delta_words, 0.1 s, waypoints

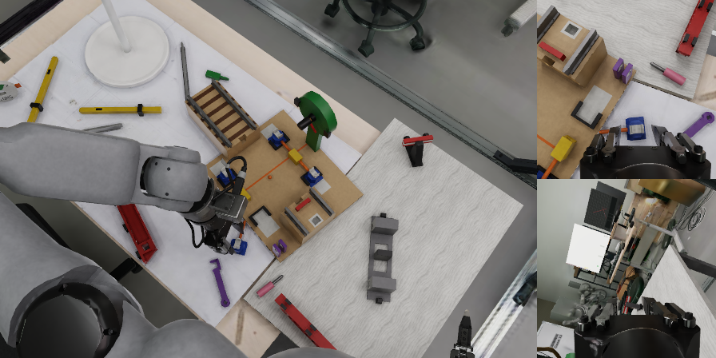R 343 871 87, 28 11 95, 31 93 -20, 33. L -64 973 252, 26 96 -10, -32 -1 -95, 43. Camera 1016, 0 93 37, 100 0 0

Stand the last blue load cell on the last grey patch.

R away 1 tipright 1 open 1 L right 4 up 2 near 2 tipaway 1 tipleft 2 open 1
